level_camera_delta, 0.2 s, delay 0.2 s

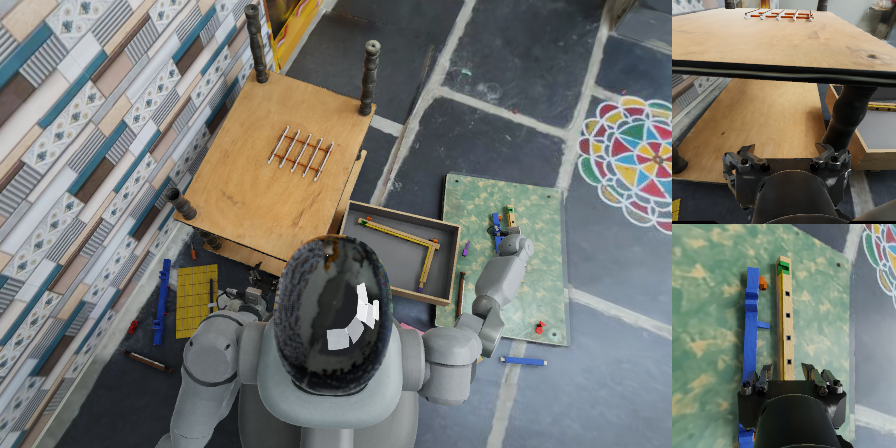R 719 1460 454, 43 87 24, 90 -44 -3, 47. L -179 1306 357, 19 59 78, 97 -1 -23, 97. Camera 1533, 2 93 36, 100 -2 0

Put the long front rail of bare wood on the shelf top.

R507516503499500500499
